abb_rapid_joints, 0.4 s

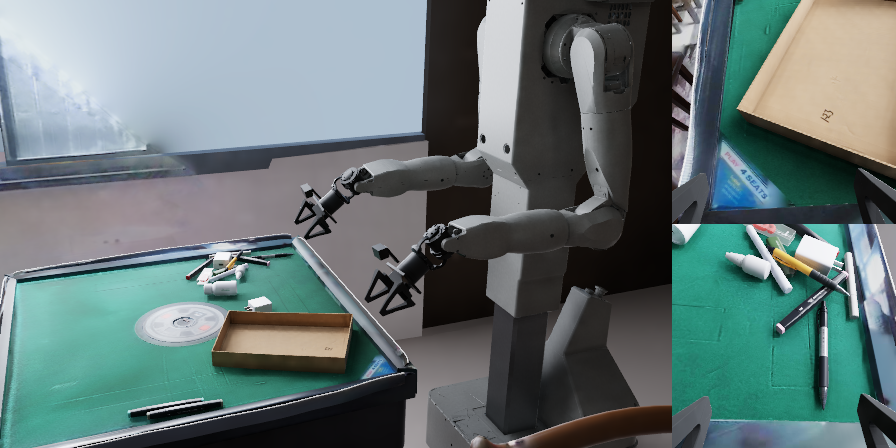R joints 6 -10 -1 97 -1 -41 0, 586 -309 113, 76 -10 -65, 0 -99 15, 89. L joints -6 8 -1 -98 0 40 1, 594 267 127, 78 4 -62, -4 -99 -12, 89. Torso joints -170. Base. Camera 1214 1665 882, -33 -88 -34, -94 35 0
T_ROB_R: MoveAbsJ [6.4,-9.7,-1.0,96.6,-0.7,-41.2,-0.1], vmax, fine, tool0;
T_ROB_R: g_MoveTo 89.4;
T_ROB_L: MoveAbsJ [-6.1,8.0,-1.1,-98.0,0.3,40.3,0.7], vmax, fine, tool0;
T_ROB_L: g_MoveTo 89.3;
Set_torso [-170.0];
Set_base [0.0,0.0,0.0];

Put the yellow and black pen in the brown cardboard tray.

T_ROB_L: g_MoveTo 88.6;
Set_base [15.9,10.7,0.0];
